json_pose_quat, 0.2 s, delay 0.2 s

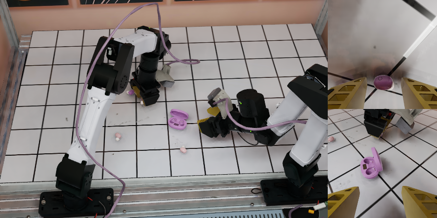R 241 -77 71, 57 70 -42, 77 -63 0, 54. L 384 111 15, -8 15 -98, -88 -47 0, 38. Camera -672 116 1124, 67 -5 -74, -7 -100 0
{"right": {"position": [0.241, -0.077, 0.071], "rotation": [0.231, -0.761, -0.361, -0.486], "gripper": 0.054}, "left": {"position": [0.384, 0.111, 0.015], "rotation": [0.044, -0.854, 0.514, 0.074], "gripper": 0.038}}

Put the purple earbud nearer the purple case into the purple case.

{"right": {"position": [0.241, -0.077, 0.070]}, "left": {"position": [0.385, 0.109, 0.012], "rotation": [0.044, -0.853, 0.515, 0.071]}}
